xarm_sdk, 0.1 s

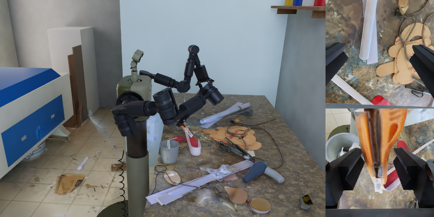R 348 -201 256, -36 55 -75, 43 81 39, 41. L 553 409 263, 38 0 -92, 76 -57 31, 78. Base. Camera 337 -1722 887, -6 94 -34, 100 6 0
right.set_servo_cartesian([348.3, -200.8, 255.5, 152.6, -31.9, 167.4])
right.set_gripper_position(447)
left.set_servo_cartesian([552.5, 409.1, 263.2, 161.3, -12.8, 57.2])
left.set_gripper_position(850)
base.move(0.0, 0.0, 0.0)

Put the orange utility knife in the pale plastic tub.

right.set_servo_cartesian([346.7, -200.7, 255.5, 154.1, -35.2, 165.8])
right.set_gripper_position(333)
left.set_servo_cartesian([552.7, 409.2, 263.3, 161.3, -12.8, 57.2])
base.move(0.0, 0.0, -0.1)
